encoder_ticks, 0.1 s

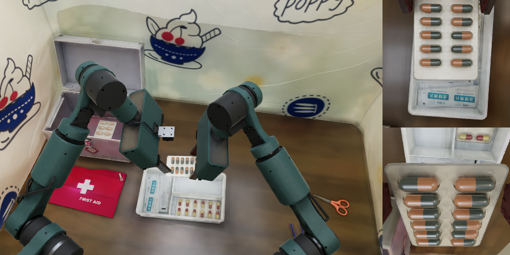R joints 158 -120 69 52 27 -108 -42, 482 -38 181, 1 35 -94, -100 0 -1, 58. L joints 17 122 -75 -53 -27 110 41, 483 29 227, 0 -42 -91, -100 -1 0, 79. Camera 63 -44 924, 58 2 -82, 4 -100 0
3848,683,2830,2637,2352,824,1569,58,2244,3433,1190,1447,1738,3305,2516,79

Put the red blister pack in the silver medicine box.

3848,683,2830,2637,2352,824,1569,52,2282,3447,1207,1489,1762,3238,2541,79
